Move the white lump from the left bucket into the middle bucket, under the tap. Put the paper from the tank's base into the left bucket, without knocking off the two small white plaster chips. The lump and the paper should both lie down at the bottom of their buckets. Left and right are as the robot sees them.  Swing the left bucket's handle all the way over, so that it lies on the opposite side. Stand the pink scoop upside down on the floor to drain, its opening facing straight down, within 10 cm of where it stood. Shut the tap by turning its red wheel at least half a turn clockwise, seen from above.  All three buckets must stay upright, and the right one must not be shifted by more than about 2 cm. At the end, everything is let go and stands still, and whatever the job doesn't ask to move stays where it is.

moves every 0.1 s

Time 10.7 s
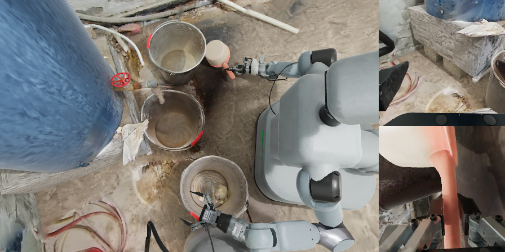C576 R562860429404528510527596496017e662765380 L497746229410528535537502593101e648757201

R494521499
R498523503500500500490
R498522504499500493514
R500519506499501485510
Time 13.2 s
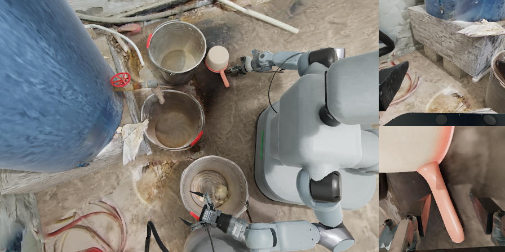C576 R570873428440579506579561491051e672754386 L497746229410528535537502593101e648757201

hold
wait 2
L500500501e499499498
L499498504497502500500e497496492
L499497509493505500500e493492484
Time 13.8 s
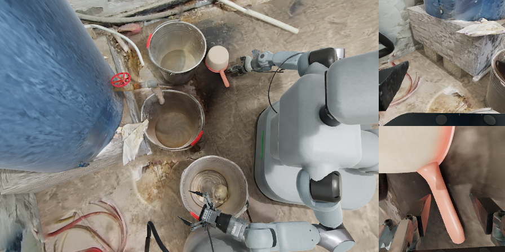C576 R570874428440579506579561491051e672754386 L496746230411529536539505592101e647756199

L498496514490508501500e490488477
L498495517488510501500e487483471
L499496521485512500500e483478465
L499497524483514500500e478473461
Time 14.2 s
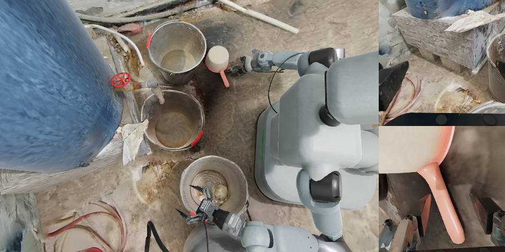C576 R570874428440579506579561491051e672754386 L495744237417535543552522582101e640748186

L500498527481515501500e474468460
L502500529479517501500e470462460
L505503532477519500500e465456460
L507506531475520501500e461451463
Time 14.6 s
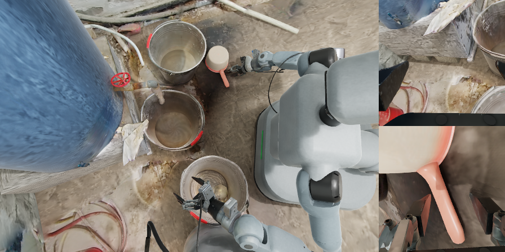C576 R570874428440579506579561491051e672754386 L496744249428549549569546556101e626732170

L510509532475521501500e458446468
L512513530474521500500e453443473
L514515527473521500500e449440480
L516517525472522500500e447437487
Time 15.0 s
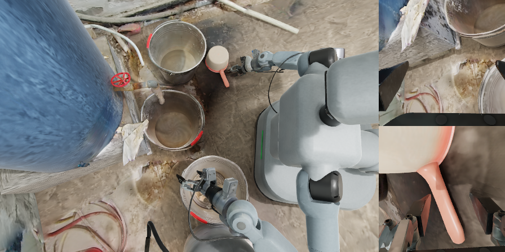C576 R570874428440579506579561491051e672754386 L501749259442567546578561511101e607708161

L516518521472523500500e445436495
L517520517472522500500e446437504
L517520513473521500500e447439512
L516518508473521500500e450440519
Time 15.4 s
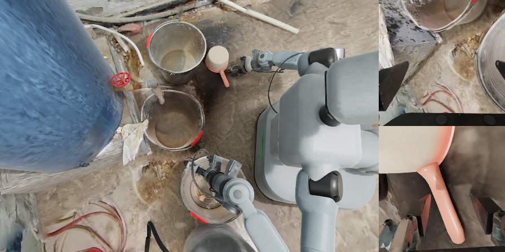C576 R570874428440579506579561491051e672754386 L507756265454582532573556462101e585682164

L514517506474521501500e452444526
L514516504475520501500e456449531
L514516501476519501500e460454535
L511513499478518501500e464459537
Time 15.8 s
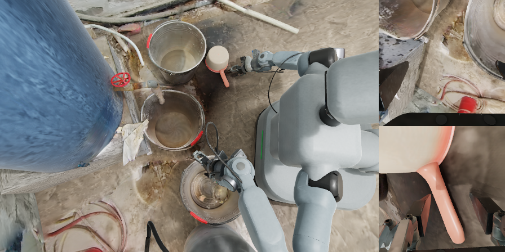C576 R570874428440579506579561491051e672754386 L511762266457589514555538426101e567661177

L510512498480516501500e469465538
L508510497482514501500e472470537
L508508497484512501500e477476535
L506506497486511501500e481481531
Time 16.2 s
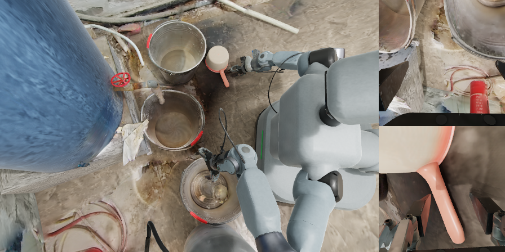C576 R570874428440579506579561491051e672754386 L514765265456590499539518410101e557649191

L505505498489509500500e486485526
L503503499492506500500e490490519
L501502499496503500500e494495511
Le498498504
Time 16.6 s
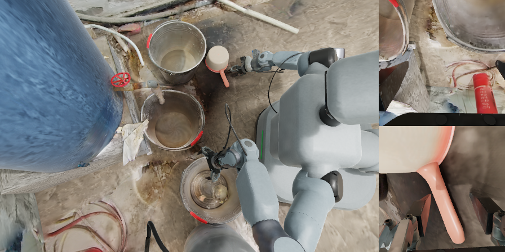C576 R570874428440579506579561491051e672754386 L515766265456589494532509406101e553645198

hold
hold
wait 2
L505514495499504496500
L510527491498507491500
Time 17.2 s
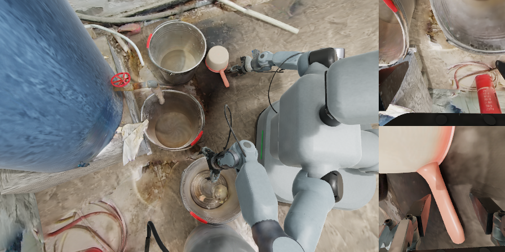C576 R570874428440579506579561491051e672754386 L516769264459591495527507404101e553646198

L511530488498506490500
L509530488499506490500
L511533488499507489500
L510530488498506490500
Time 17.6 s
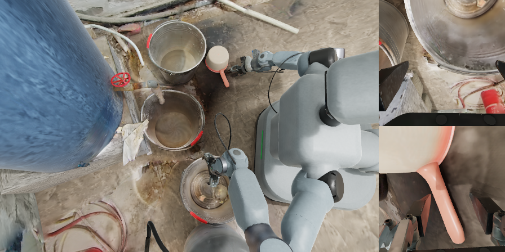C576 R570874428440579506579561491051e672754386 L520782260472596497517502402101e551651196

L510530488498506490500
L510532488499507490500
L510530488499506490500
L510530488498506490500
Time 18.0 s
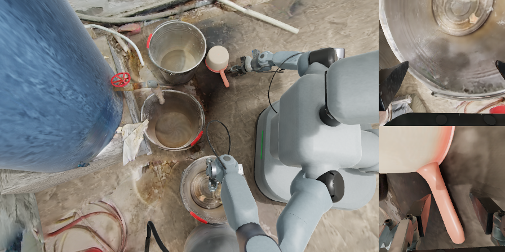C576 R570874428440579506579561491051e672754386 L524794256486599497507498400101e547656196

L510532488498507490500
L510530488498507490500
L510530487498507490500
L510532488499507490500
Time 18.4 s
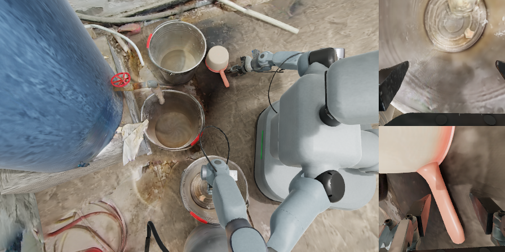C576 R570874428440579506579561491051e672754386 L528806252500600495495495400101e541661200

L510530488499506490500
L509530488498506490500
L509532488498507490500
L509530488498507491500
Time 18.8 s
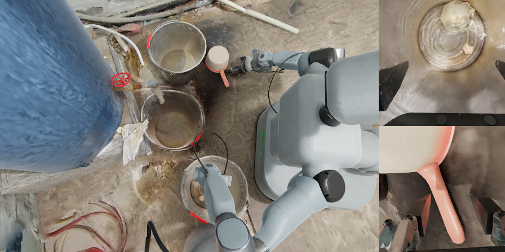C576 R570874428440579506579561491051e672754386 L533818247514599492484495402101e535669204

L509530488498506492500
L510532489499506492500
L509527490499504493500
L509528491499503495500
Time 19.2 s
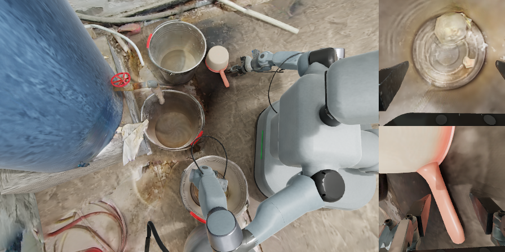C576 R570874428440579506579561491051e672754386 L536830244523597489475495403101e530679209

L509532493499503496500
L512533492499502495500
L508525494499502497500
L506521496
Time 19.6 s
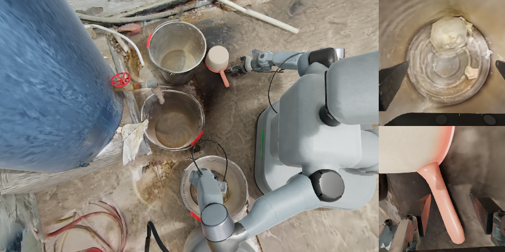C576 R570874428440579506579561491051e672754386 L539841241527595487472495404101e527688212

L506519498
L506517498
L505514498
L504511499e497506507
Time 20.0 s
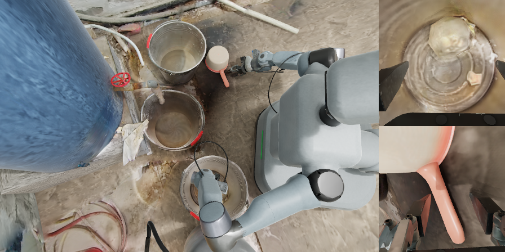C576 R570874428440579506579561491051e672754386 L541847240527595487472495404101e526693213

L503509499e497504508
L503508498
L504508498
L504508499
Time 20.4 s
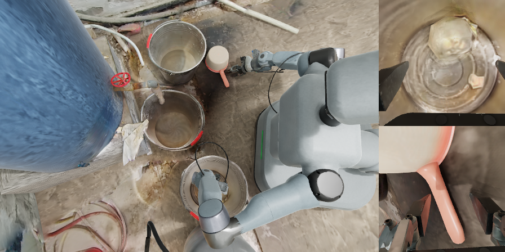C576 R570874428440579506579561491051e672754386 L542850240527595487472495404101e525695215

L503508499
L502505499
L501502499
hold
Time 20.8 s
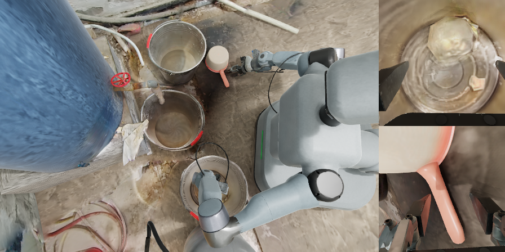C576 R570874428440579506579561491051e672754386 L543851240528595487472495404101e525697215

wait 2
L506514497
L511527494
L514530492
L510525493
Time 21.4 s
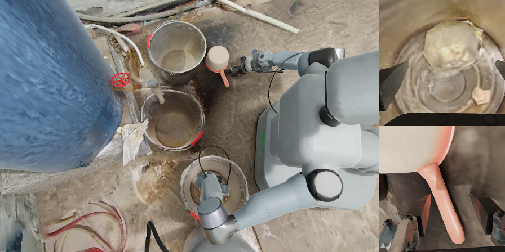C576 R570874428440579506579561491051e672754386 L546861237528595487472495404101e525704217

L506518495e497512512
L505515497e496509514
L504513496
L504512497
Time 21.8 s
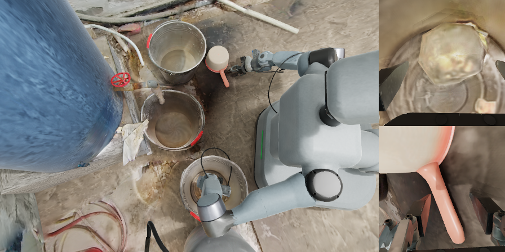C576 R570874428440579506579561491051e672754386 L548867236528595487472495404101e524708220

L502507499
L501505500e496502512
L501506500e496502514
L501506497
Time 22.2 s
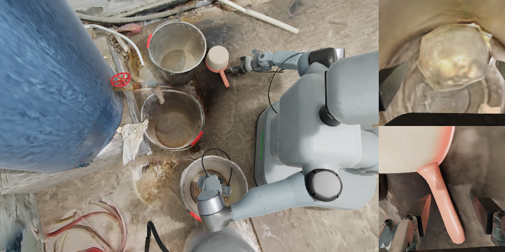C576 R570874428440579506579561491051e672754386 L549870236528595487472495404101e524710224

L502507497
L503507499
L502505500e498503511
L500503500500500500460e497500510
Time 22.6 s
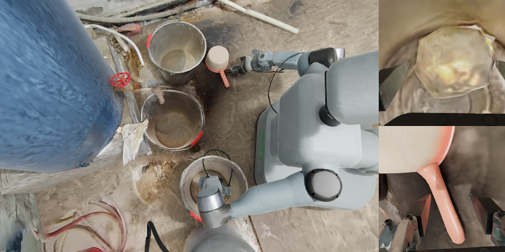C576 R570874428440579506579561491051e672754386 L550872235528595487472495404096e524712225

L499500499500500500460
L498500499500500500460
L499500500500500500460
L499500500500500500460
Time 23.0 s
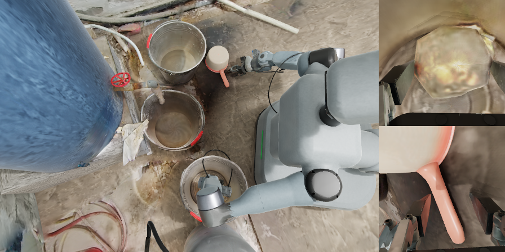C576 R570874428440579506579561491051e673753386 L550872235528595487472496404084e523711226

L499500500500500500460
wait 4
R511480495501498502500 L497485501501500501490
R521461490503496503500 L494470503502500501490
R515461485505493505500 L487460507508501503490
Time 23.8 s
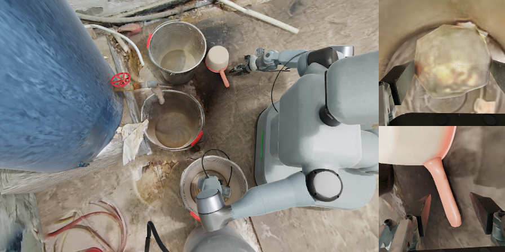C576 R575865426437578506578563497051e679747385 L547865236526596491472498404084e523704223

R499468479506490507500 L483458511514503506490
R491472474507488509500 L481457511516502507490
R490472471508487510500 L482457513517502506490e515456470
R490472469508487510500 L482457514517502505490e517459472
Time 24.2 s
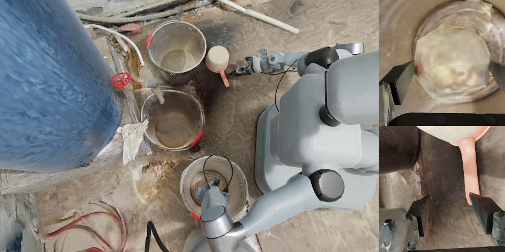C576 R572853416427568503567572518051e685740384 L538848242517598513467518407084e528686210

R490472469508487510500 L485456513516503504490
R491475474507489509500 L491459513514503502490
R493480479506490507500 L495463513511503500490
R493482481506491506500 L497465513511503499490
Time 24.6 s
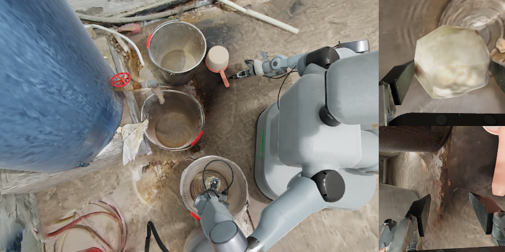C576 R568843406419559498554576536051e688736384 L534832247516594531462535414084e535674202

R496488487503495504500 L498478509507502499490
R496488486502494504500 L500478507506502499490
R495485485505492506500 L503470512508504497490
R493482482505491507500 L501465513510504497490
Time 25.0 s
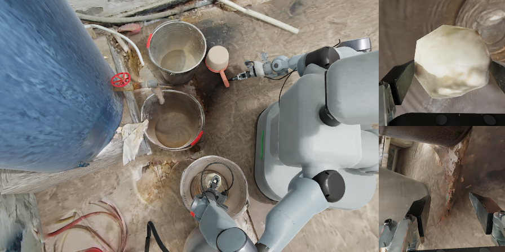C576 R566838400416553493544577546051e689734385 L534821251521589541459546421084e539668199

R496489487503494504500 L500476509507503499490
R496488488503494504500 L501477508506502498490
R495485484504492506500 L504469513508504497490
R494483482505491507500e501498500 L501465514510504498490
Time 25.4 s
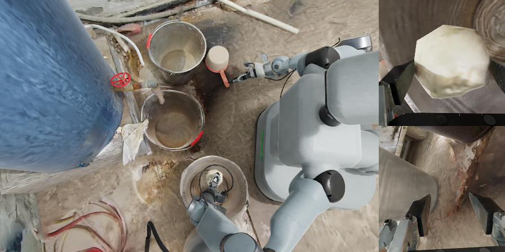C576 R564832395413547486533577555051e689733387 L535809256526583549457555429084e543663196

R496489488503494505500e501500498 L501476509507502498490
R495488488503495505506 L501477509506502498490
R494485486504493506506 L501470513509503497490
R493482482504491507500 L499466515510504498490
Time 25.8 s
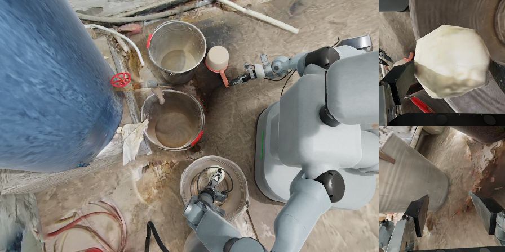C576 R561827389411541480521576562056e689733387 L536798260532576557457565438084e546659195

R496489489503494504500 L498479509506502499490
R496489488503494505507 L498480513507501499490
R494485483504491507507 L500474520511500497490
R493484482504490507505 L498471522512500498490
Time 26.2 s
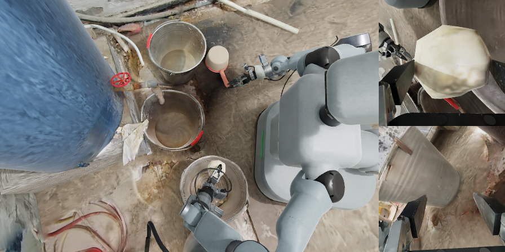C576 R560822384411535472508573567062e688732390 L536788266535567566458574447084e548659193

R492483483504490507509 L497475524511498498490
R492482482504490508508 L497476528512497498490
R492483483503491508505 L498479527512498498490
R492484483503491507508 L499481528512497497490e497508498
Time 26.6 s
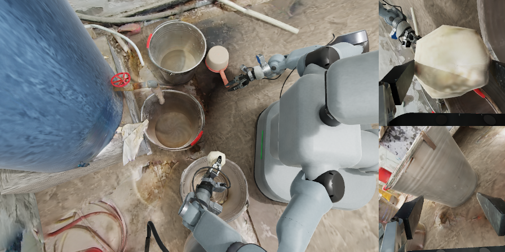C576 R557815377412528462491569571070e685732393 L534778277534554577462583459083e548661191

R492484483504490508507 L498481531512495497490
R492483483504490508506 L499482530512496497490
R492485484503490507509 L501481531513496497490
R492484482503490508508 L499481531513496497490
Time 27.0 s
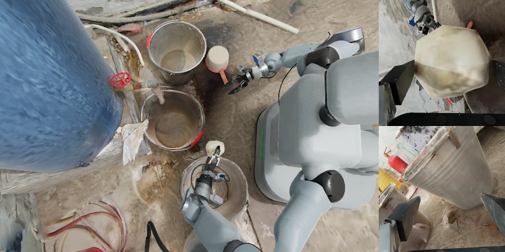C576 R554809370416521450473563573080e682734397 L533771289530538587468590472083e547666190

R492484484504490508505 L501481530512496497490
R493485484503490508508 L500481530512496497490
R492483483503490509507 L501480531513496497490
R493485484503491508506 L501481530512496497490
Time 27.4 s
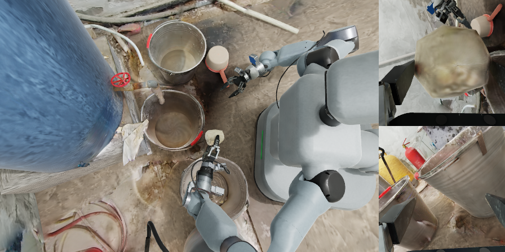C576 R551803364422514440456555571088e678736401 L531763301525521594473595486083e544671190

R492482482504489509509 L503489518507498498490
R491478477505486512508 L504496506
R489475476505486514510 L502498501
R490476476504487513507 L502498501
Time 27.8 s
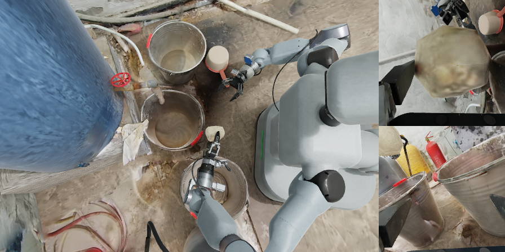C576 R548795355432507427435541564098e671739405 L532762304524518595474596489083e544673190

R490476476504487513500 L502498501
R490476476504486514500 L502498501
R490476476504487514500 L501498501
R490477477504487514500e478517502
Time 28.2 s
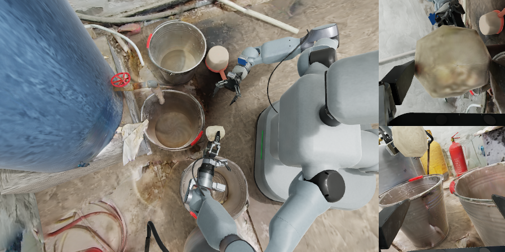C576 R544786346447501415417523551101e662744409 L532761304525517595474596489083e544673190

R491476477504487515500e476517502
R489475478503488515500
R491477477503488515500
R492477477503488515500
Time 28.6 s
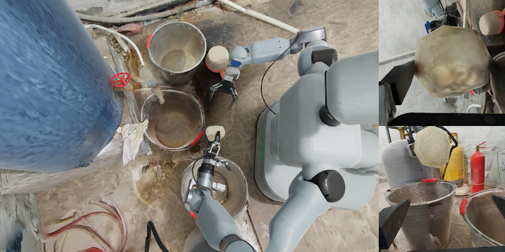C576 R541777337464497407407502536101e651750410 L532761304525517595474596489083e544673190

R491477478503488515500
R491476478503488516500e464506509
R494485487502493509500e476498511
R496489489502494507500
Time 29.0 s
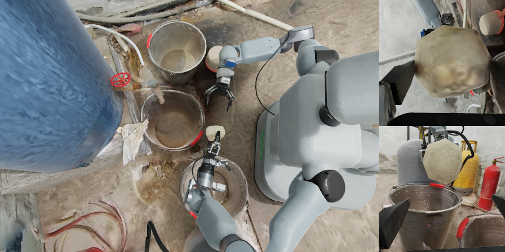C576 R538770330478496403404484523101e640752413 L532761304525517595474596489083e544673190

R496488485502493509500
R494485486501493510500e474501506
R497491492501495506500e482494510
R497494494501496504500
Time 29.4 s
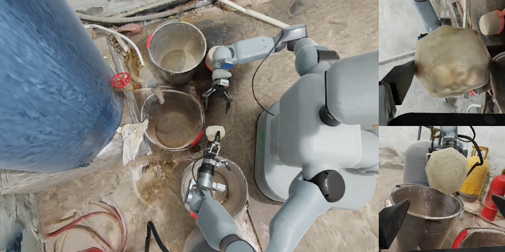C576 R536766326486496401405474514101e632753415 L532761304525517595474596489083e544673190

R497493493501496504500
R497493493501497505500
R498494494501497504500e488495506
R499494493501497504500e487493508
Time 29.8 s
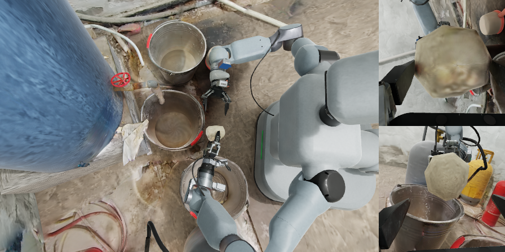C576 R535764323491497400406468510101e627753416 L532761304525517595474596489083e544673190

R498495495501497504500
R499495494500497503500
R499496495500498503500
R500498497e494496504
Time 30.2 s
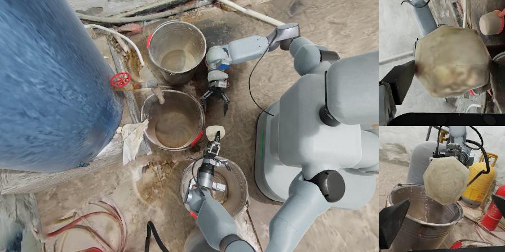C576 R534762322494497400407464507101e624752416 L532761304525517595474596489083e544673190

Re496495505
hold
hold
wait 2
R500498485
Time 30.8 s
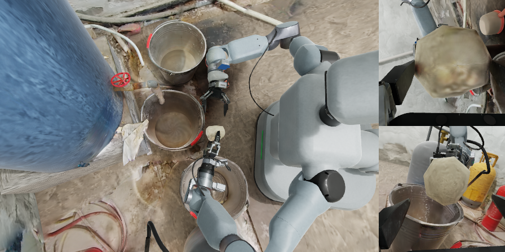C576 R534762321494498400407464506101e623752417 L532761304525517595474596489083e544673190

R500498471
R503497478
R502498481500498500500
R499500479
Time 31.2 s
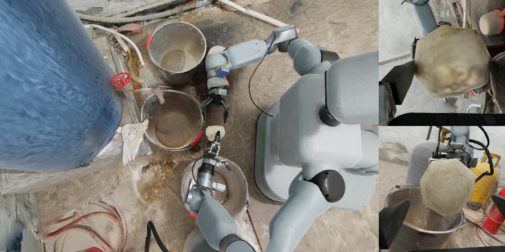C576 R534762312495498400407463505101e622755414 L532761304525517595474596489083e544673190

R501498481
R501499486
R500500486
R500500487
